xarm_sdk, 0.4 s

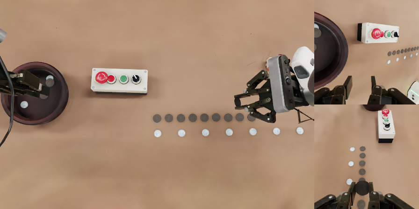R 411 -351 185, -3 62 -78, 100 4 -1, 28. L 422 181 208, -10 -57 -81, 7 -82 57, 38. Camera 267 -113 892, 18 -2 -98, 2 -100 2
right.set_servo_cartesian([411.2, -350.8, 185.1, -179.2, -38.3, 91.8])
right.set_gripper_position(269)
left.set_servo_cartesian([421.7, 180.8, 208.2, 144.9, 7.1, -0.3])
left.set_gripper_position(363)

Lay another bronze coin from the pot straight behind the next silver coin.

right.set_servo_cartesian([400.7, -419.2, 146.6, -179.6, -24.1, 92.0])
right.set_gripper_position(2)
left.set_servo_cartesian([433.6, 216.6, 181.0, 159.2, 9.9, -0.1])
left.set_gripper_position(365)
